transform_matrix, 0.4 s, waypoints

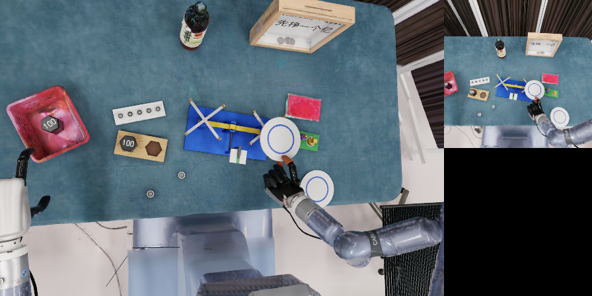R 364 -131 110, 100 -8 1, 1 4 -100, 6, tips -10 102 112, -26 115 136, -29 76 89, -43 78 74, -58 79 61. L 330 454 198, 48 -39 -79, 87 10 48, 104, tips 11 65 141, 23 160 143, 23 80 76, 40 82 68, 57 81 60. Camera 350 246 894, 5 -25 -97, -3 -97 25
right matrix: -0.080 0.013 0.997 0.364 -0.996 0.041 -0.080 -0.131 -0.042 -0.999 0.010 0.110; gripper: 0.006; thumb: -0.010 0.102 0.112; index: -0.026 0.115 0.136; middle: -0.029 0.076 0.089; ring: -0.043 0.078 0.074; little: -0.058 0.079 0.061
left matrix: 0.106 0.872 0.478 0.330 0.914 0.105 -0.393 0.454 -0.393 0.479 -0.785 0.198; gripper: 0.104; thumb: 0.011 0.065 0.141; index: 0.023 0.160 0.143; middle: 0.023 0.080 0.076; ring: 0.040 0.082 0.068; little: 0.057 0.081 0.060

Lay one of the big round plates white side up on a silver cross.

right matrix: -0.072 0.008 0.997 0.382 -0.997 0.025 -0.072 -0.108 -0.026 -1.000 0.006 0.108; gripper: 0.000; thumb: -0.010 0.102 0.113
